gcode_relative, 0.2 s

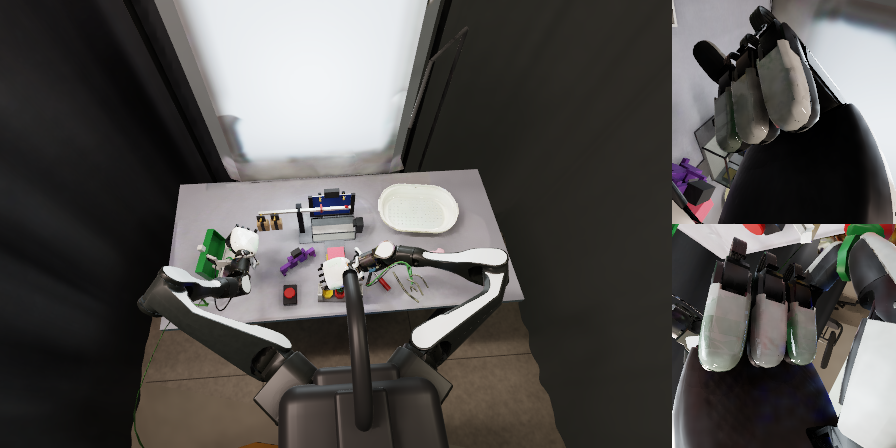R 259 -3 91, -35 1 -94, -4 -100 0, 2, tips 33 81 69, 37 56 73, 25 72 2, 41 69 -11, 56 66 -23. L 406 345 103, 22 -1 -98, 96 -17 22, 41, tips 28 -107 75, 31 -44 82, 11 -76 7, 25 -76 -5, 40 -76 -18. Camera -139 41 1219, 50 -3 -87, -5 -100 1

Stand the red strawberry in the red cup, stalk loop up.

T1 G91 G1 X0.0 Y0.0 Z0.7 A0.0 B0.2 C-0.2 S0.0
T2 G91 G1 X-0.8 Y20.9 Z-22.0 A6.7 B1.5 C2.7 S47.2
